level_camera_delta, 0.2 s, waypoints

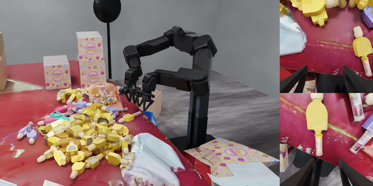R -48 688 1737, 3 100 -6, -74 6 68, 44. L 13 659 1570, -27 95 -15, -48 0 88, 65. Camera 787, 0 34 94, 100 0 0

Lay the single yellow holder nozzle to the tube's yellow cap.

R498490504498499499501 L500500500500500500501
